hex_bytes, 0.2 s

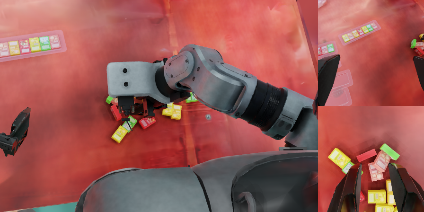R 95 659 211, -44 90 -4, -8 1 100, 29. L -93 527 154, 27 59 76, 96 -7 -29, 82. Camera 696, 21 93 29, 98 -22 0

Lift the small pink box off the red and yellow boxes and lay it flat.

7D281B8177708BF975A53800800800800800800000
